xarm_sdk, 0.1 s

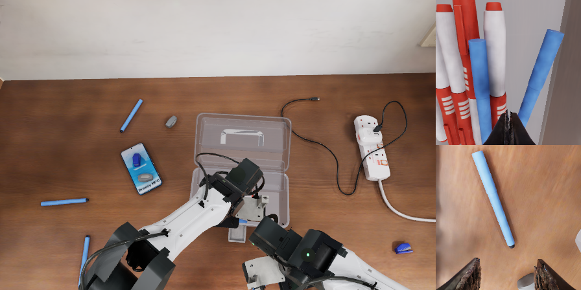R 131 -92 102, 4 1 -100, 96 26 4, 39. L 281 40 47, 17 -1 -98, -98 8 -17, 0. Camera 58 47 878, 45 1 -89, 0 -100 -2
right.set_servo_cartesian([131.4, -92.2, 102.3, 177.6, 0.3, 105.2])
right.set_gripper_position(363)
left.set_servo_cartesian([281.5, 40.0, 46.9, -170.0, 0.4, -94.5])
left.set_gripper_position(0)

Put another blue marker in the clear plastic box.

right.set_servo_cartesian([115.4, -78.0, 54.0, 181.1, 0.6, 123.4])
right.set_gripper_position(364)
left.set_servo_cartesian([284.6, 37.7, 47.9, -170.2, 0.6, -93.7])
